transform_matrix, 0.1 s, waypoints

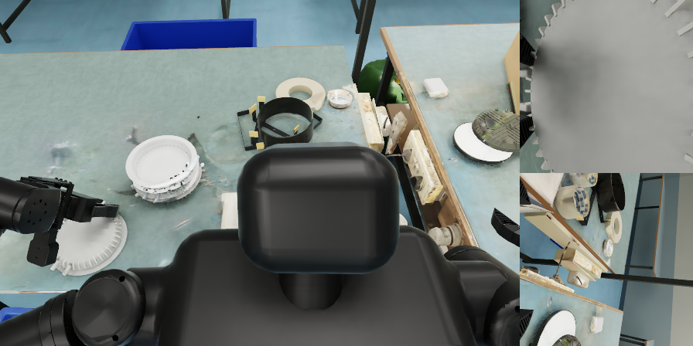R 268 -433 144, 88 38 -28, 40 -91 4, 94. L 352 451 13, 52 -18 -84, 34 94 1, 42. Camera -155 44 769, 63 3 -78, 0 -100 -3
right matrix: 0.243 0.405 0.881 0.268 0.153 -0.913 0.377 -0.433 0.958 0.043 -0.284 0.144; gripper: 0.094
left matrix: -0.784 0.342 0.518 0.352 0.289 0.940 -0.182 0.451 -0.549 0.007 -0.836 0.013; gripper: 0.042

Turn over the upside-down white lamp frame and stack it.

left matrix: -0.790 0.339 0.510 0.332 0.281 0.941 -0.190 0.458 -0.544 -0.007 -0.839 0.012
